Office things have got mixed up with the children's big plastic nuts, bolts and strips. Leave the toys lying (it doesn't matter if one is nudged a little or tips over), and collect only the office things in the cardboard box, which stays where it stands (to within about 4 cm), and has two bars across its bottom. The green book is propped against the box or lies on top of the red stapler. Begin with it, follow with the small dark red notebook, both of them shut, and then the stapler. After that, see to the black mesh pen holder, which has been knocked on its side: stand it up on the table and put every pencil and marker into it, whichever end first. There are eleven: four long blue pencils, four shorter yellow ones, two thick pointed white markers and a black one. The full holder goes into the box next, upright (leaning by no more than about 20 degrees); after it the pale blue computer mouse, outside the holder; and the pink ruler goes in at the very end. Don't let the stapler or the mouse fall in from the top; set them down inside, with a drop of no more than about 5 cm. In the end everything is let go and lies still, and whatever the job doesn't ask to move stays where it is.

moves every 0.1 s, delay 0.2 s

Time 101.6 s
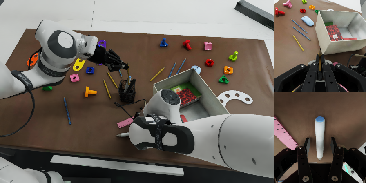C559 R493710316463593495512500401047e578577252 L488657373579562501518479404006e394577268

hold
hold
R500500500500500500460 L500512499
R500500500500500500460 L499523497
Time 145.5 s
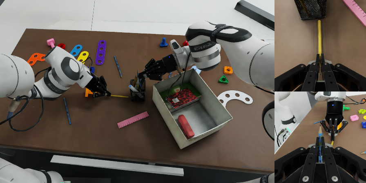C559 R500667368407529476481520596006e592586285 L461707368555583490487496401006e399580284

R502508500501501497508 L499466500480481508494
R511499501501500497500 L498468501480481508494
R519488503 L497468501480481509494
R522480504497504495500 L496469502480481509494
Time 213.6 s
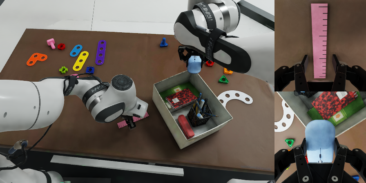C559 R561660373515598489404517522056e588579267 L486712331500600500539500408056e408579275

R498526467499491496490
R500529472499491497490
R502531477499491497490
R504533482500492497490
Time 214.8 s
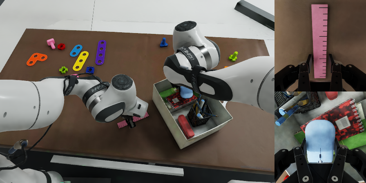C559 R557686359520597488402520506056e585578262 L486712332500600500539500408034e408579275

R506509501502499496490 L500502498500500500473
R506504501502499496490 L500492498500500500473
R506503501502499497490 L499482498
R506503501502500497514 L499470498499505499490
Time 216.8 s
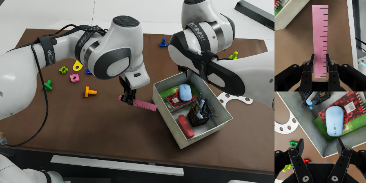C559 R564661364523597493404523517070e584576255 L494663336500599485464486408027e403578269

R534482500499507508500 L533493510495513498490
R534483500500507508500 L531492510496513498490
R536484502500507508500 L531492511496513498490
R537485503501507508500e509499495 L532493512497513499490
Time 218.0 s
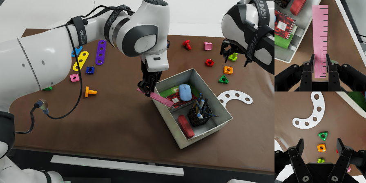C559 R603652371513599495412514546070e590576254 L511660342498597475440479423027e416585287

R506497509500500508500 L504500501
R503497509500499508500 L503502501
R502497509500499507500 L502502501
R502497508500499507500
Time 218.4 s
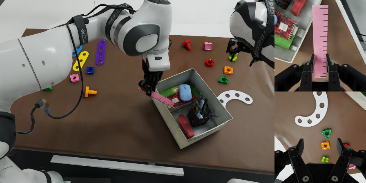C559 R609652372512599496414513549070e591576255 L512659342498597476439480424027e417585288

R502497508500499507500
R502497507500498507500
R499497507500498507500 L499499499
R497498506500498507500
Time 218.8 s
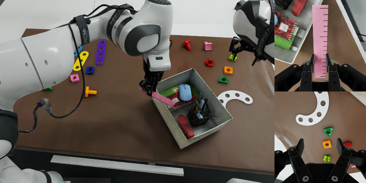C559 R611652373511599496415512551070e592576256 L513659342498597476439480424027e417586288

R494498505500497507500
R493498505500497507500
R493497505500497507500
R493497505500497507500
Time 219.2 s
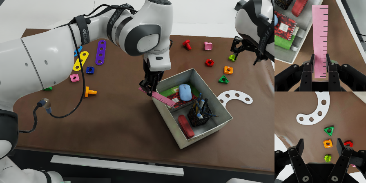C559 R613652373511599496415512551070e592576256 L513659342498597476439480424027e417586288

R495497504500498505500
R497498502500499503500
R498500500
R498500498
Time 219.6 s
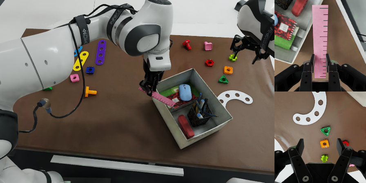C559 R611651374507600497413507549070e593576257 L513659342498597476439480424027e417586288

R498500498
R499500497
R499499497
R499499498
hold
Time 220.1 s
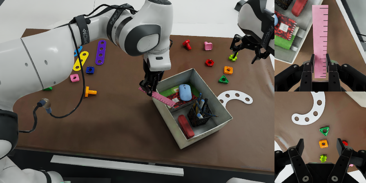C559 R611651375505600497413506549070e593576257 L513659342498597476439480424027e417586288

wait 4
L511501505500506497490
L523501509501511495490
L536503515501518492490
L548505521501521490490
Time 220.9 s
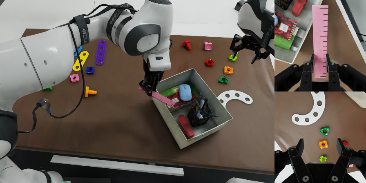C559 R611651375505600496413507549070e593576257 L513659342498597476437480425027e418586289

L556511525501522489490
L559517527500522488490
L557524527500520489490
L553529526499518490490
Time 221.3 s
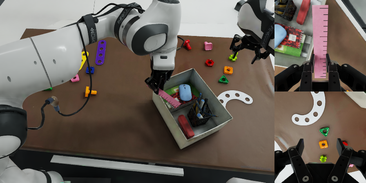C559 R611651375505600496413507549070e593576257 L522659344501598479423487437027e422589292

L545534523498513495490
L538537520497508499490
L529540516496504502490
L522542513495503505490
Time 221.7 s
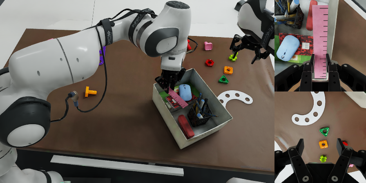C559 R611651375505600496413507549070e593576257 L533667349503597478414492450027e430597300

L515541511495502506490
L511540510496501506490
L509535509497500505490
L507531508497499505490
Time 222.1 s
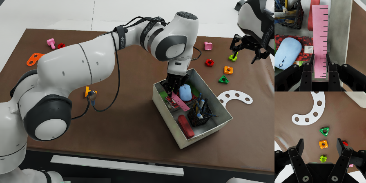C559 R611651375505600496413507549070e593576257 L537679350497596474413485454027e437607305

L507523507498499503490
L507518507
L506512507
L505508507
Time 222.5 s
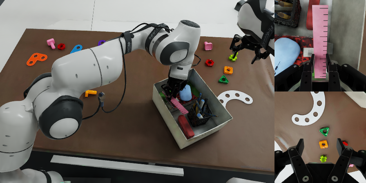C559 R611651375505600496413507549070e593576257 L538688351492595471413479454027e441614308

L505505508
L506505508
L506505507501499500514
L505505506500499500514
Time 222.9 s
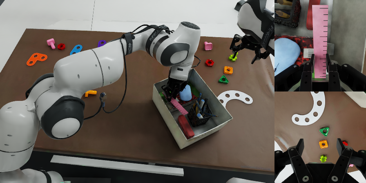C559 R611651375506600497413506549070e593576257 L538689351492595471414479454027e442615308

L505504504500499500514
L503503502500500500508
L501490502500500499500
L500477503501500498500
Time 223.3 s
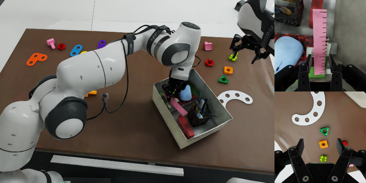C559 R611651374506600497413507549070e593576257 L539691352492595471414479454041e443617309

L499460504503500494500
L499449503505500490500
L494441499506501487500
L490437495506501485500
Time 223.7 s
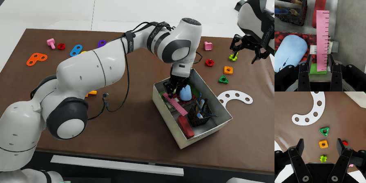C559 R611651374506600497413507549070e593576257 L541686354495596473414483453040e443616308

L477443487503502487500
L466450480501502491500
L455464475499502494500
L450475471498502496500
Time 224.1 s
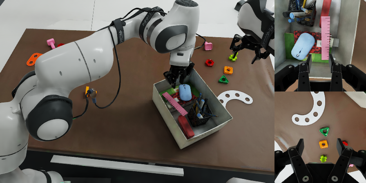C559 R611651374506600497413507549070e593576257 L542667357507598481413497451040e436606304

L455487471498502497500
L453494469498501498500
L452497467498501498500
L455499469498501498500
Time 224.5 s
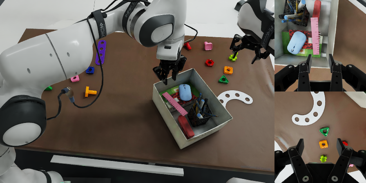C559 R611651374506600496413507549070e593576257 L531657354509598481412499452040e426594298

L455500470498501498500
L458502471
L462504472499501497500
L467505475499501497500
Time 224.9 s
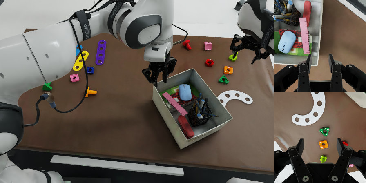C559 R611651374506600496413507549070e593576257 L521654349509598480412498452040e418587291

L473506478499501497500
L476507480
L479508482499500497500
L481508483499500497500
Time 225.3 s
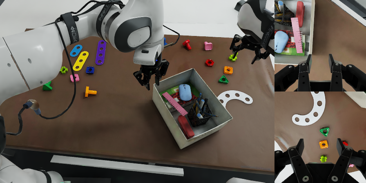C559 R611651374506600496413507549070e593576257 L513653345509598480412498453040e413583285

L481508483499500497500
L481507484499500497500
L481507484499500497500
L483507485499500497500
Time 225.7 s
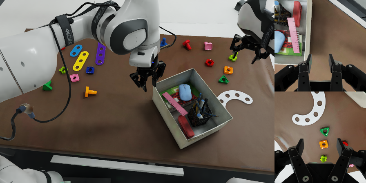C559 R611651374506600496413507549070e593576257 L511653344508598481412498453040e411582282

L485507486499500497500
L488507488499500497500
L489508489499500496500
L490508489499500496500
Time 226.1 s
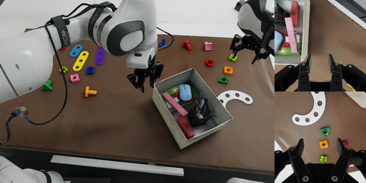C559 R611651374506600496413507549070e593576257 L508653343508598481412498453040e409581280

L490508489498500497500
L488508489
L488510489
L491512490
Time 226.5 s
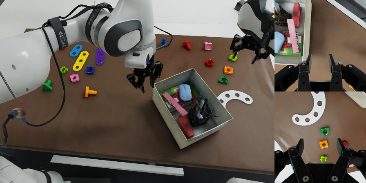C559 R611651374506600496413507549070e593576257 L509652343512597481412501453040e408580279

L494513492
L497511495
L500507498
L502502499
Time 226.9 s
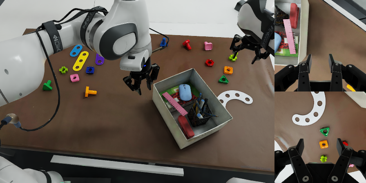C559 R611651374506600496413507549070e593576257 L506653340511597480412501452040e407579276

L503499501
L504499501
L503499501
L503499502
L503499502
L503499502
L503499502
L502499502
L502500502
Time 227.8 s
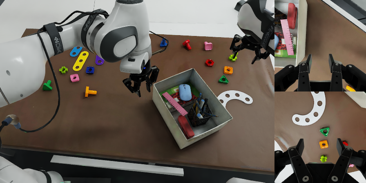C559 R611651374506600496413507549070e593576257 L505655339511597480412500453040e407579275

hold
hold
hold
hold
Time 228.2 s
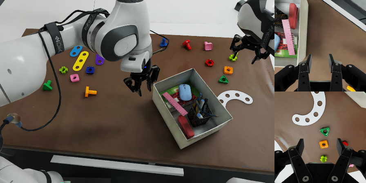C559 R611651374506600496413507549070e593576257 L506655340511597479412500453040e407579276

L498499499
L498499499
L498499499
L498499499
hold
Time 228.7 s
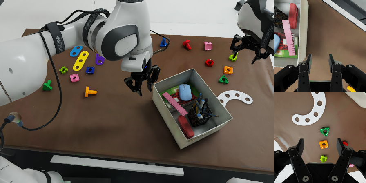C559 R611651374506600496413507549070e593576257 L506655340511597479412500453040e407580277

hold
hold
hold
hold
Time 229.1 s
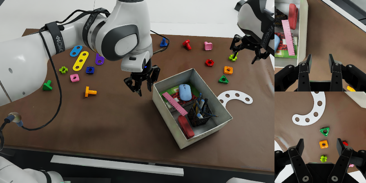C559 R611651374506600496413507549070e593576257 L506655340511597479412500453040e407580277

hold
hold
hold
hold
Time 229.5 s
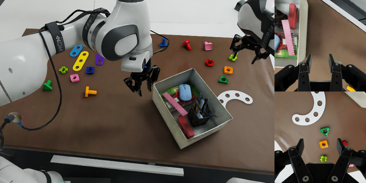C559 R611651374506600496413507549070e593576257 L506655340511597479412499453040e407580277

done
